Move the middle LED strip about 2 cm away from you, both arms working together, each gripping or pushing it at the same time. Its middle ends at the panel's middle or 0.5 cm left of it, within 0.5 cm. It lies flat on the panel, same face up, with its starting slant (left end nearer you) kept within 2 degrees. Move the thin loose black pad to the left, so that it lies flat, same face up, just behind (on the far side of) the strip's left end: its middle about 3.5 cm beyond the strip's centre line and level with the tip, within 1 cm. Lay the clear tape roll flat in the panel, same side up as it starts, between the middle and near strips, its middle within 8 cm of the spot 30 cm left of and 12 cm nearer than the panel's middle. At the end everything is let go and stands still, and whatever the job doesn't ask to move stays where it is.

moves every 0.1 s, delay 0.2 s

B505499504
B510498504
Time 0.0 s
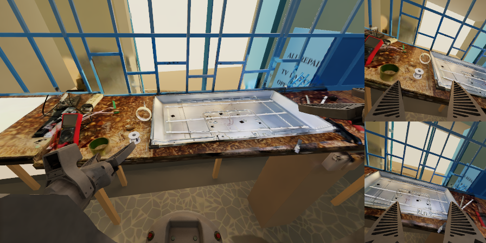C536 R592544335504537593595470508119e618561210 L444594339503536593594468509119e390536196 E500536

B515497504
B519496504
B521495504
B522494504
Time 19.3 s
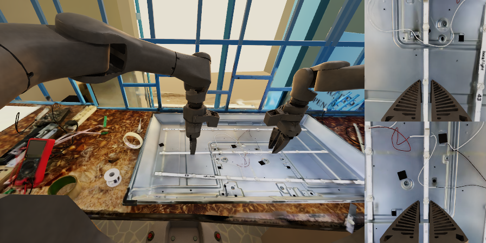C536 R609631370499600500497500600023e627524290 L514634368499600499503499400023e461505325 E500536

R501506499 L501500502
R501507498 L500502501
R500508497 L500502501
R500507497e499494503 L500502500
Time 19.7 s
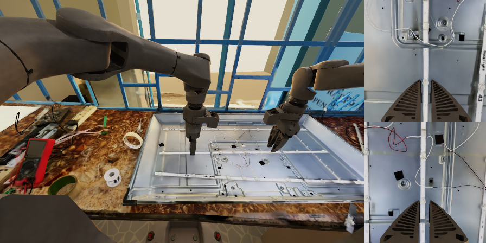C536 R609631371499600502497498600023e626523291 L514634369500600500503500400023e462504324 E500536

R501507497e499493503 L500503500
R500501503 L500503500e504496499
R500502502 L500502500e504495498
R501504499
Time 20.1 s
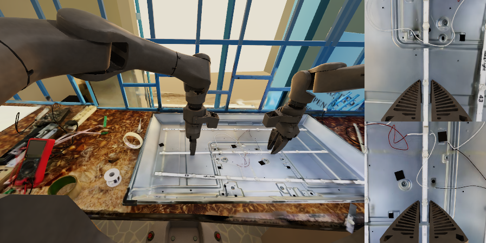C536 R609633371499600501497499600023e626522292 L514635368500600499503499400023e462504324 E500536

R501504498
R500504497500500500495 L500500501500500500495
R500504497499500500495e499496502 L500500501500500500495
R501504497499501499495e499496502 L500500500500500500495
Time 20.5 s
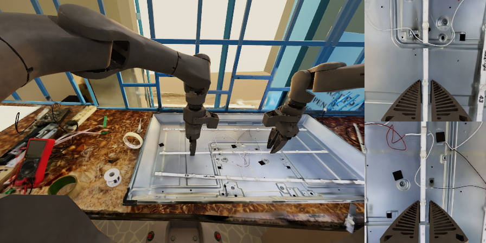C536 R609634370499600501497499600019e626522292 L514635369500600500503500400019e463504324 E500536

R501500502501500499495 L500501500500500500495
R500501500500500500495 L499501500500500500495
hold
hold
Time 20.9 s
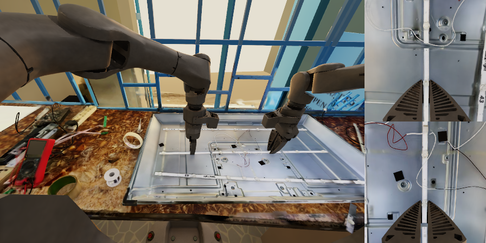C536 R609634370499600501497499600013e626521292 L514635369500600500503500400014e463504324 E500536

hold
R500501498
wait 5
R500501501 L500500501
R501501503 L500500502
R501501504 L500500503
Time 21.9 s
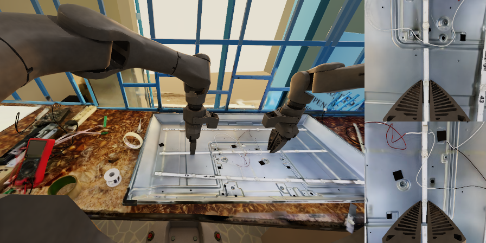C536 R609634371499600501497499600011e625521292 L514635369500600500503500400014e463504324 E500536

R501501504 L500500504
R501501505 L500500505
R501501505 L500500505
R501501504 L500500504
